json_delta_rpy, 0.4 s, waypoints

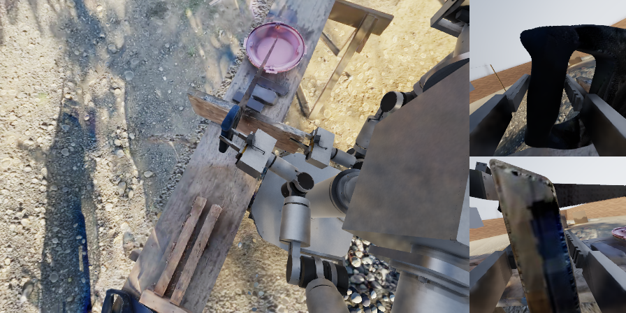R 260 -126 156, 98 4 17, 7 -98 -18, 40. L 468 30 299, 98 -9 16, -3 -93 -36, 39. Camera 334 250 942, 12 -25 -96, -90 -43 0

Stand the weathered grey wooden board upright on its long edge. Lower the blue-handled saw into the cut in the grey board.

{"right": {"grip": 0.00}, "left": {"position": {"x": -4.7, "y": -0.4, "z": -1.4}, "rotation": {"roll": 0.2, "pitch": 0.4, "yaw": -0.1}, "grip": 0.00}}
